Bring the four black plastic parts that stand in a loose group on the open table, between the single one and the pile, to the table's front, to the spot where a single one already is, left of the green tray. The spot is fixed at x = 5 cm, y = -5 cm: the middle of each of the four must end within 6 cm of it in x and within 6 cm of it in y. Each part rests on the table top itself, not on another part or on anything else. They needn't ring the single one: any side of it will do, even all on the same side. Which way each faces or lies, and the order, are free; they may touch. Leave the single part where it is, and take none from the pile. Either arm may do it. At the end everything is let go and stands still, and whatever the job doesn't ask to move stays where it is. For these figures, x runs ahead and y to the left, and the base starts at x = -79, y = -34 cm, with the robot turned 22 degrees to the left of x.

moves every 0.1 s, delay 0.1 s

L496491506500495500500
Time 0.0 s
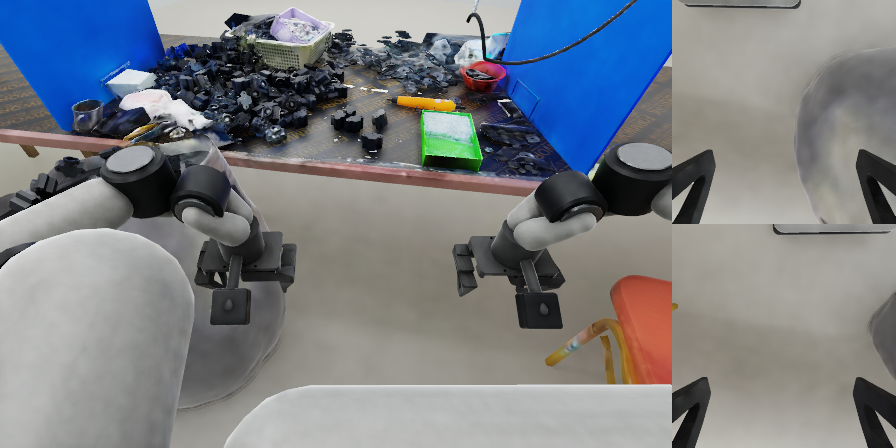C546 R560614322502600500400502502090e619544264 L467613323501600501400501498089e408556263

R499499502 L492483513499491501500
R499499502 L483469526500483501500
R499499501 L478460534501477501500e497456509
L475458537501475501500e499455509
R499499501 L476457538501476501500
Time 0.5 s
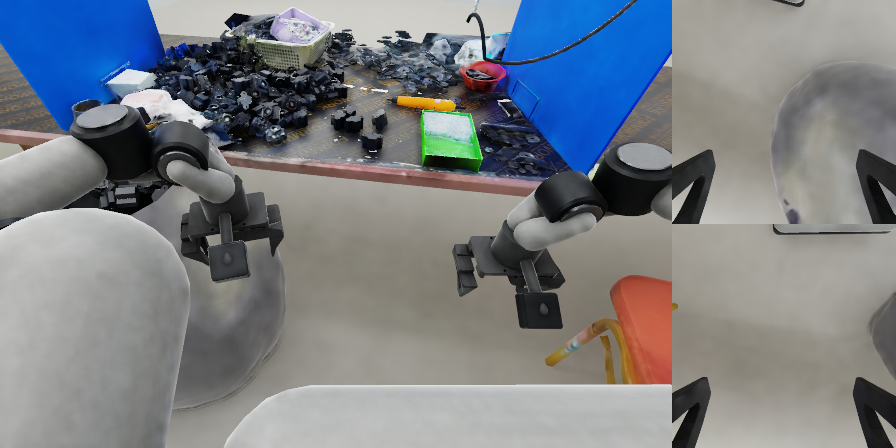C546 R560614322502600500400502502090e619544264 L461602333501600499404501472089e407547265

L482471530501481501500
L490487519500487500500e503488506
L498497508500495499500e502490504
L499495506
L501495505
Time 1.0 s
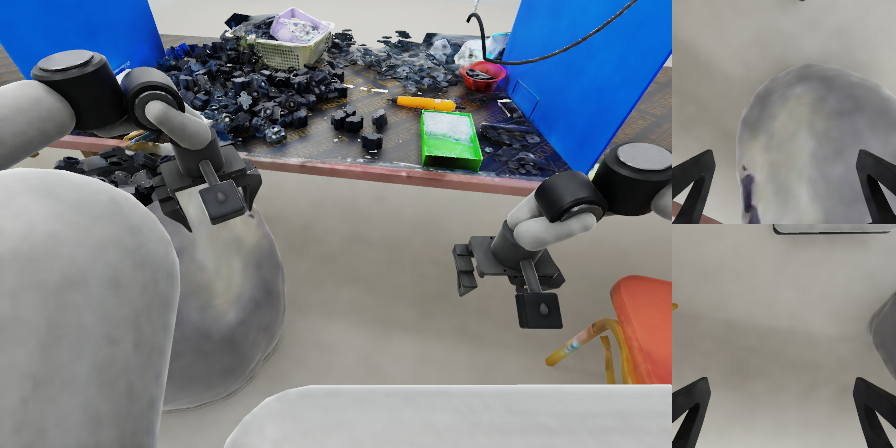C546 R560614322502600500400502502090e619544264 L454592343500600499414499449089e408538267

L502500502
hold
hold
hold
B505502497
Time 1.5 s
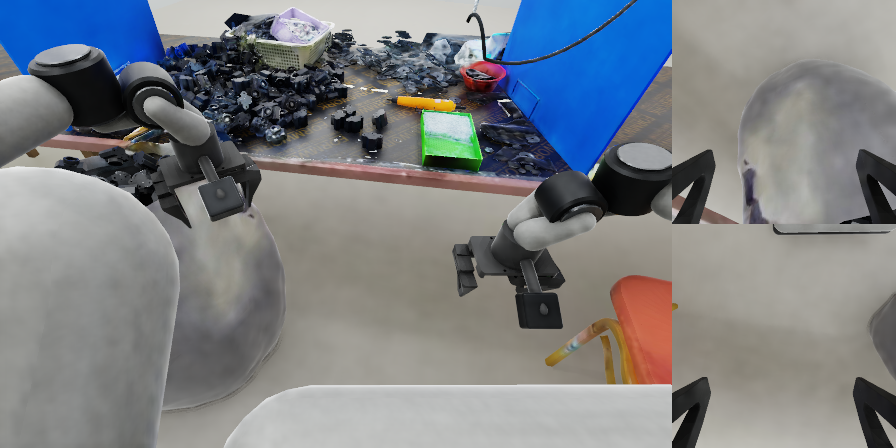C546 R560614322502600500400502502090e619544265 L454592344500600500414500449089e408537268

B509503494
B514504491
B517505489
B519506489
B519506489
B519506489
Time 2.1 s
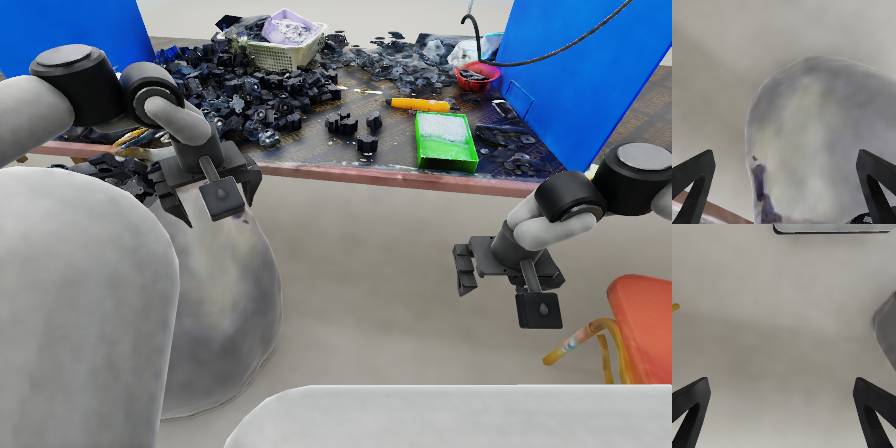C546 R562616324502600501400502501090e622546266 L456594344500600500414500449089e410540268

B519506488
B518506488
B518506488
B518506489
B518506489
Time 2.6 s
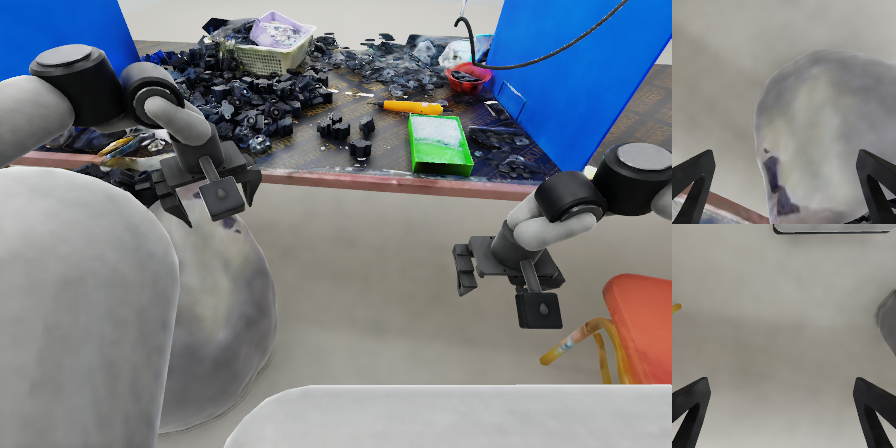C546 R563619321502600501400502500090e622549264 L456597341500600500414500448089e411543264

B519506489
B519506489
B519506488
B519506488
B518506488
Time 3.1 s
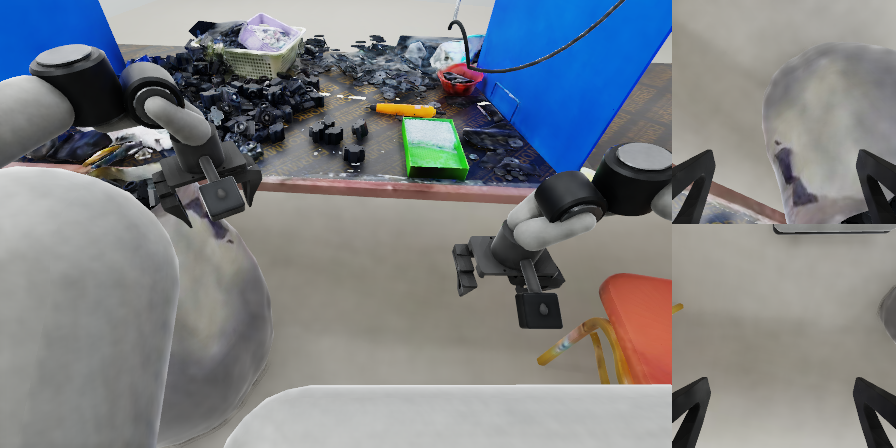C546 R563615324502600501400502501090e622545267 L457593345500600500414500449089e411538268

B518506488
B518506489
B518506489
B519506489
B519506489
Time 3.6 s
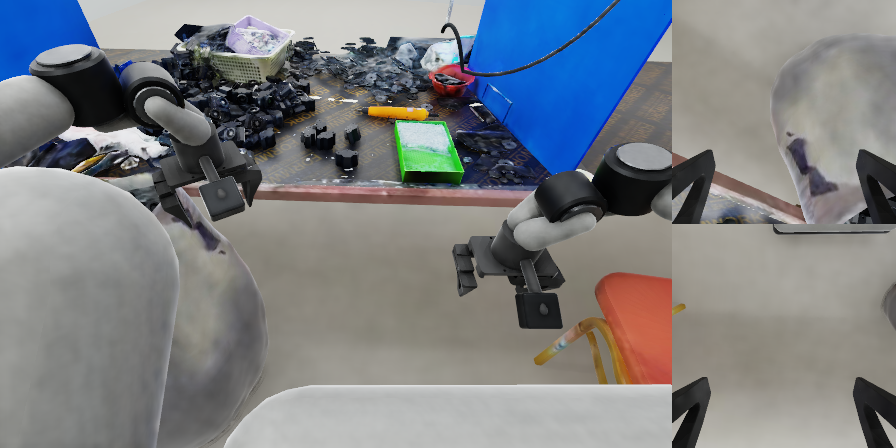C546 R565616323502600501400502501090e624545266 L458593343500600500414500449089e413539267

B519506489
B519506488
B518506488
B518506488
B518506488
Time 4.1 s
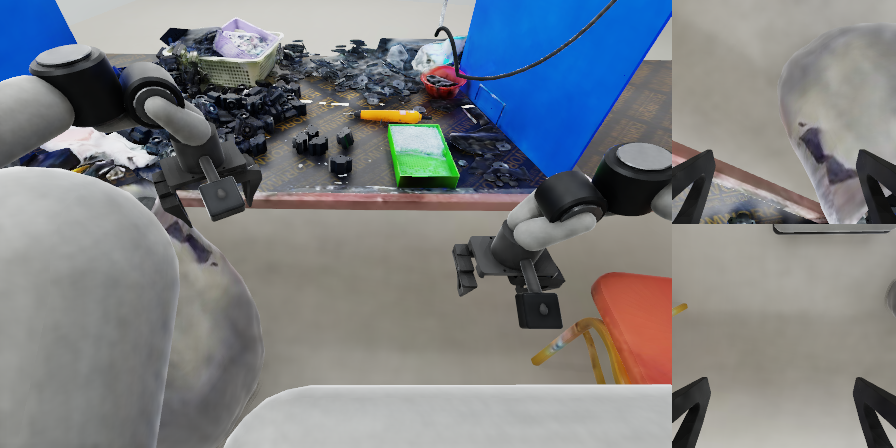C546 R562615323502600501400502502090e621545265 L456593344500600500414500450089e410538268

B518506489
B518506489
B519506489
B519506489
B519506488
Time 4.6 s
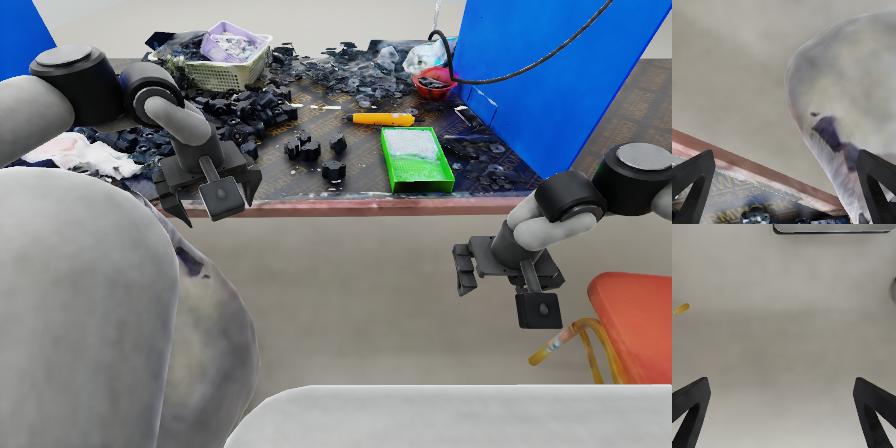C546 R563619326502600501400502501090e622548268 L456596347500600500414500449089e411542271

B518506488
B518506488
B518506489
B518506489
B518506489
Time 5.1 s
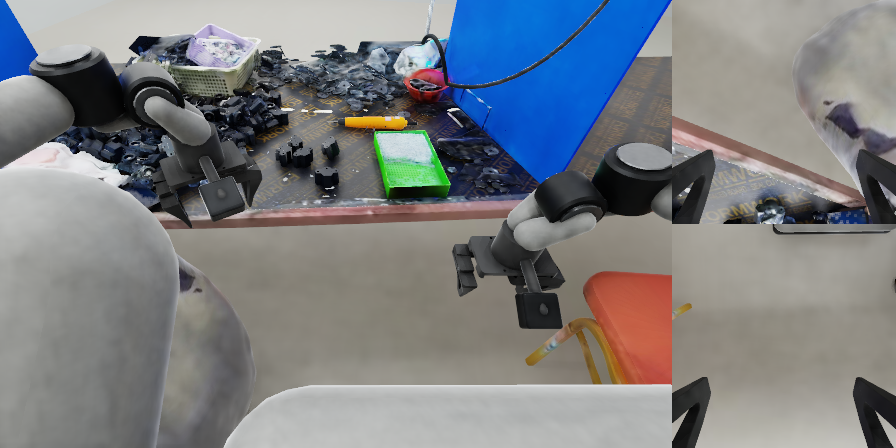C546 R563615323502600501400502502090e622544265 L457592344500600500414500450089e411538268

B518506488
B518506488
B519506488
B519506488
B519506489
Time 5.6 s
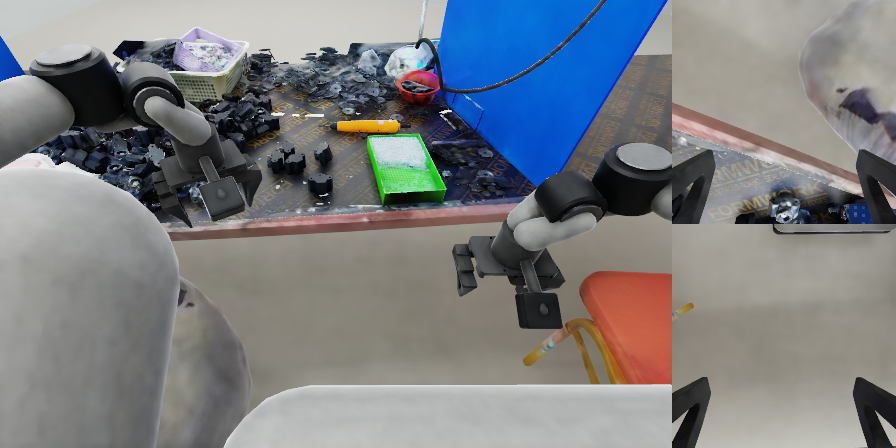C546 R560615324502600501400502502090e619544266 L454592345500600500414500450089e408538269

B518507489
B518507489
B518506489
B518506488
B518506488
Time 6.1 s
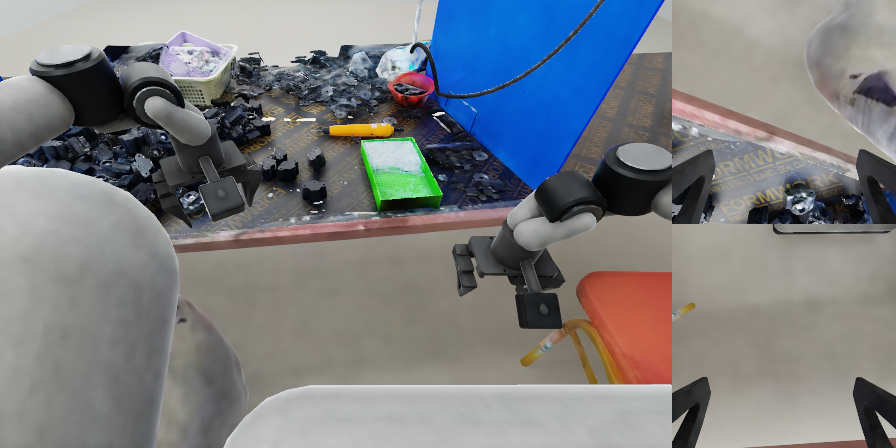C546 R564613322502600501400502501090e623543265 L457591343500600500414500449089e412536266

B518506488
B519506489
B519506489
B519506489
B519506488
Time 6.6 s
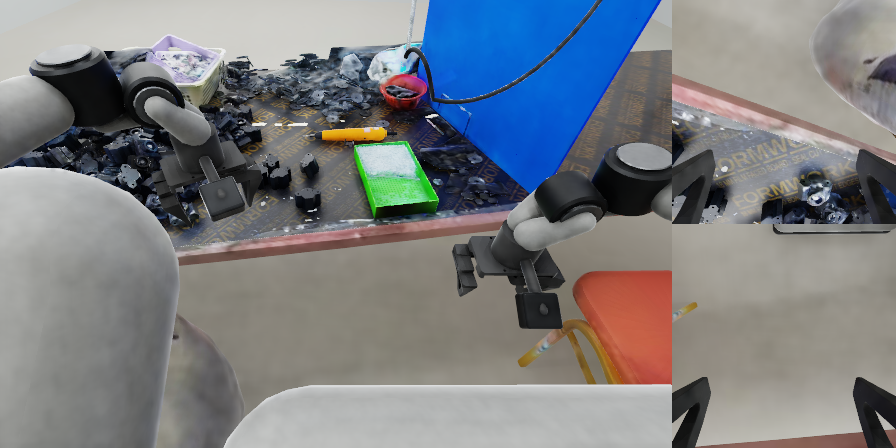C546 R564612321502600501400502501090e624542263 L458590342500600500414500449089e413535266

B518506488
B518505488
B518505489
B518505489
B519505489
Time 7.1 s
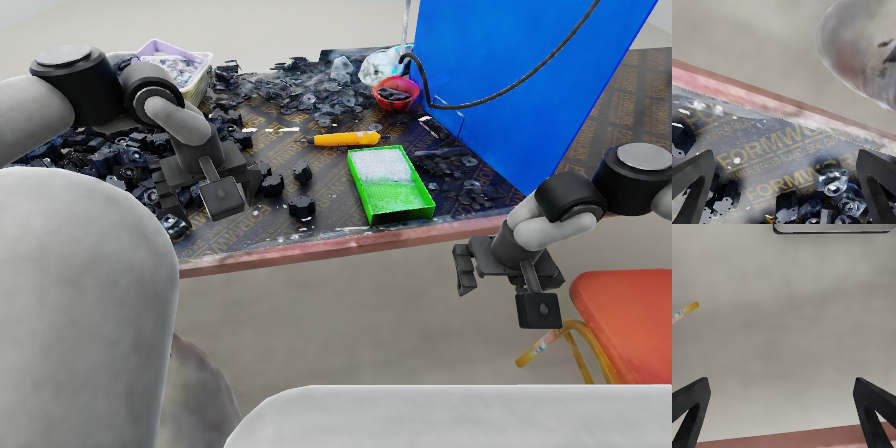C547 R565618323502600501400502501090e624548265 L458596344500600500414500449089e413542267

B519505488
B519504488
B519504488
B519504488
B519504489
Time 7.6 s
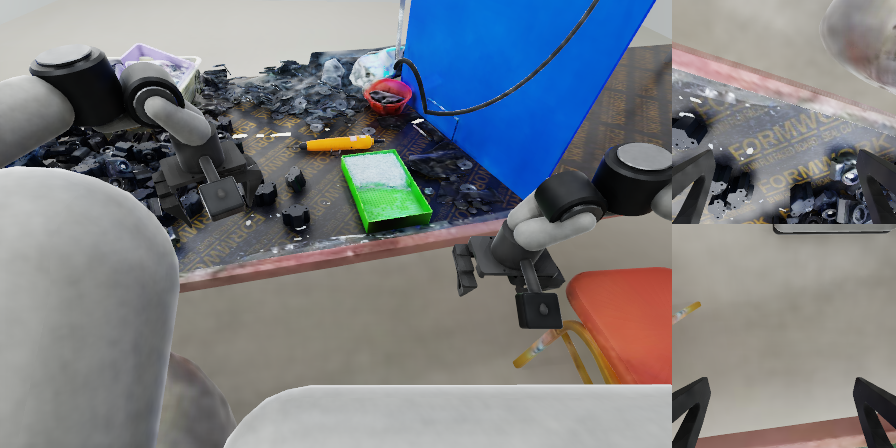C546 R560615325502600501400502501090e619545267 L454593346500600500414500449089e408538270

B519504489
B519504489
B519504489
B519504488
B519505488
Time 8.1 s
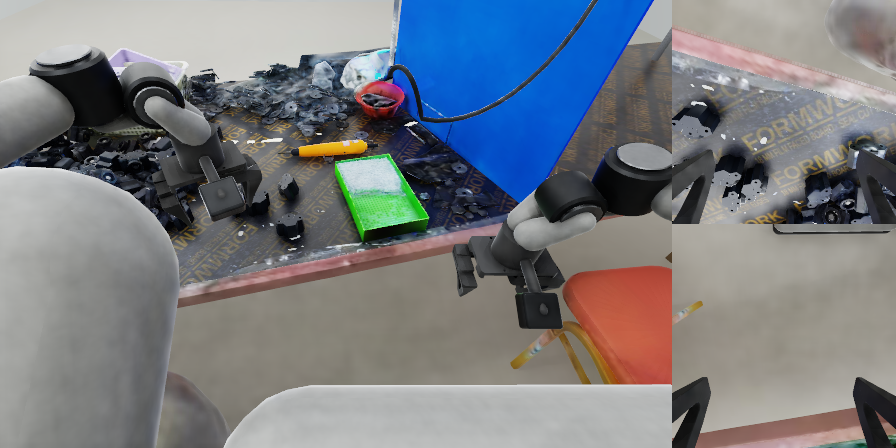C546 R561615321502600501400502502090e620545263 L455593342500600500414500450089e409539266

B519505488
B519505489
B519504489
B519504489
B519504489
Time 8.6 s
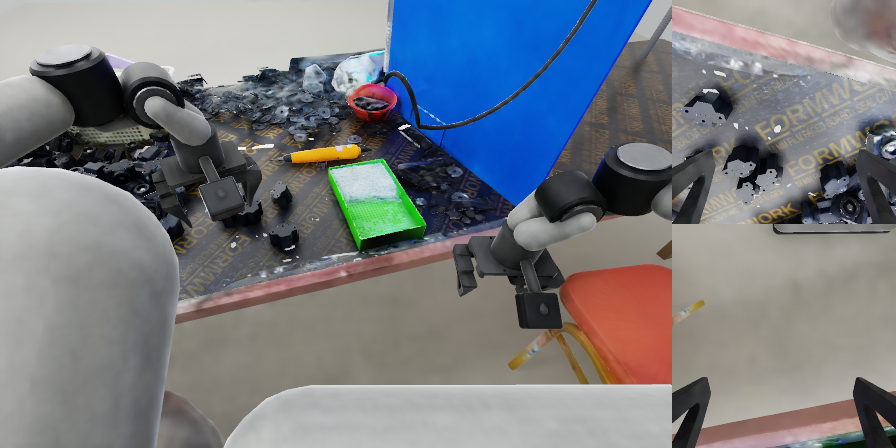C547 R562617322502600501400502501090e621547264 L455594342500600500414500449089e410540266

B518504488
B518504488
B518504488
B519504489
B519504489
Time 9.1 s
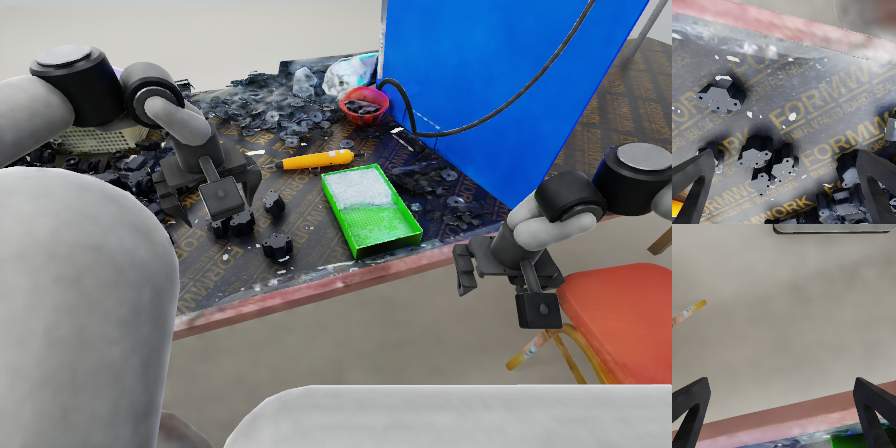C546 R562619320502600501400502502090e621548262 L455596342500600500414500450089e409542265

B519505489
B519505488
B519505488
B519504488
B519504489
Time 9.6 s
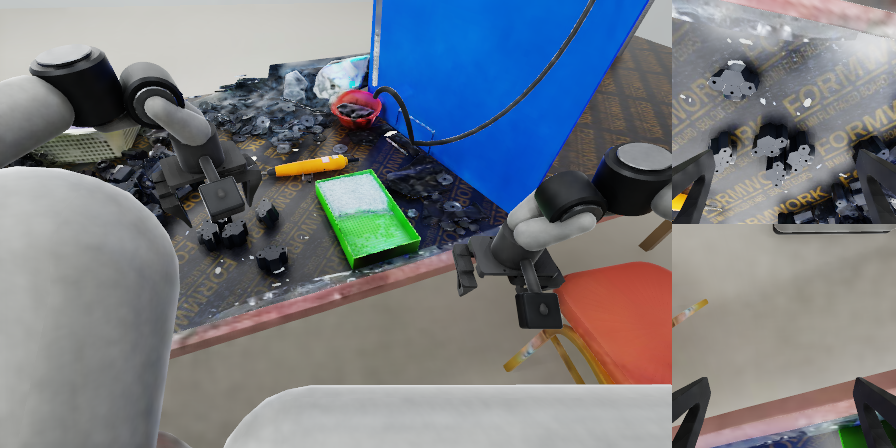C545 R561612323502600501400502501090e620542265 L454590344500600500414500449089e409535268

B519504489
B519504489
B519504488
B514503492
B510502495
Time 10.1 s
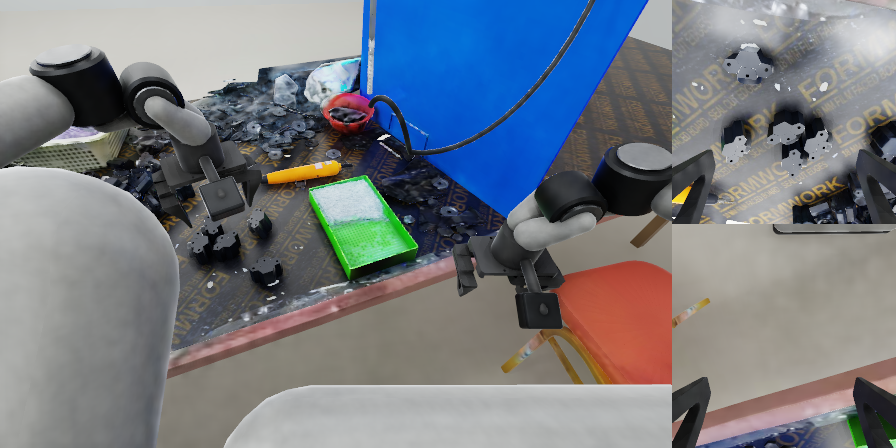C546 R563615322502600501400502501090e622545264 L457593343500600500414500449089e411539266

B505501498
hold
hold
hold
L498501502499497500500
L496503504499494500500
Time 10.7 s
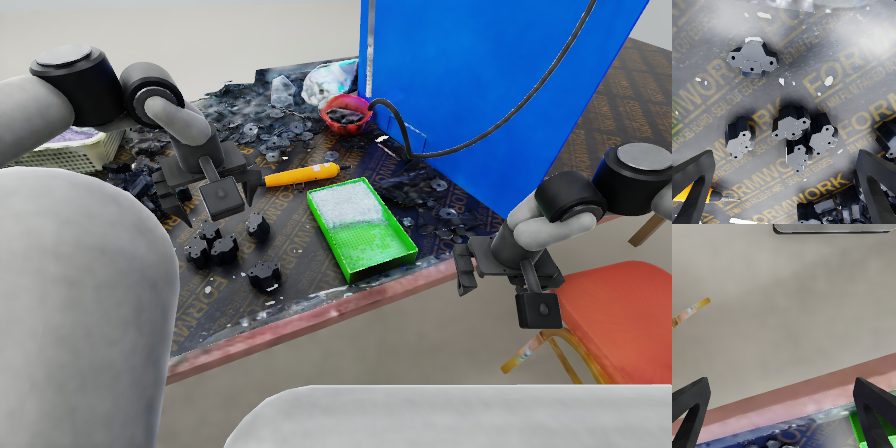C546 R562614321502600501400502501090e621543264 L456591342500600500414500449089e410537265

L492515509500488500491e502498502
L489526513500483500491e502502503
L487535516500481500491
L488540518500480500500
L490545514499481499500
